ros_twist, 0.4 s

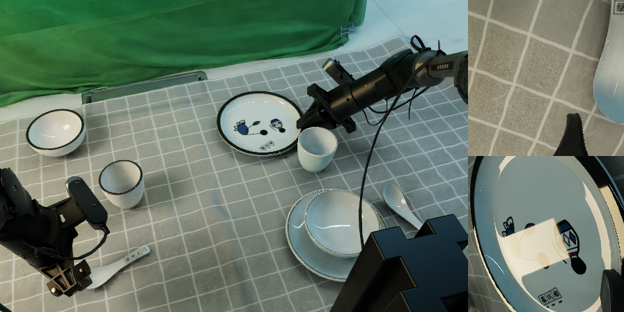R 459 -191 23, 25 67 -70, -24 -66 -72, 9. L 228 275 76, 9 -12 -99, -92 -39 -4, 61. Camera -92 109 661, 61 -16 -77, -26 -97 0

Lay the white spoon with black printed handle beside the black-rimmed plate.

right_twist: {linear: {x: -0.003, y: 0.000, z: 0.091}, angular: {x: 0.04, y: 0.00, z: 0.00}}
right_gripper: {position: 0.000}
left_twist: {linear: {x: 0.008, y: -0.001, z: 0.002}, angular: {x: 0.00, y: -0.04, z: 0.03}}
left_gripper: {position: 0.060}
